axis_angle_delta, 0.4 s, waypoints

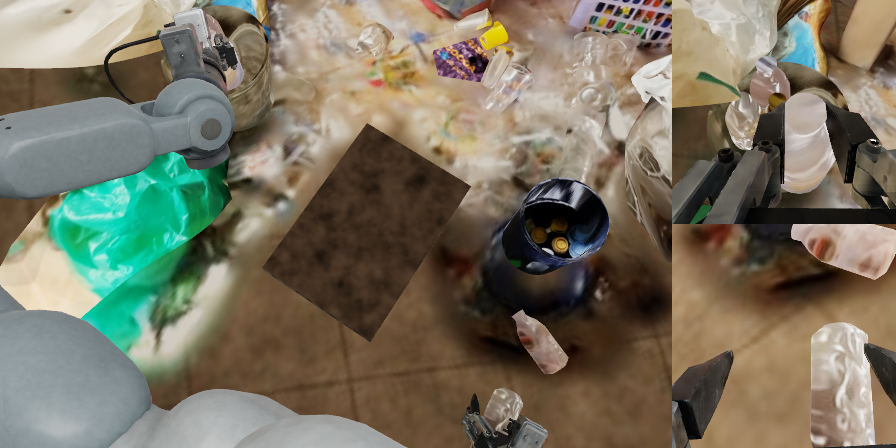R 244 -191 110, 62 18 -76, 8 -98 -16, 88. L 514 503 341, 64 47 -60, 64 -76 9, 25. Camera 113 52 1189, 25 14 -96, 48 -88 0

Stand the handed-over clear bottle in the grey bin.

right position: -1.3 -1.9 -0.6; rotation: -0.37 0.77 -0.51 5.5; gripper: 8.8
left position: 0.1 2.8 -0.4; rotation: 0.55 0.42 0.72 0.2; gripper: 0.0
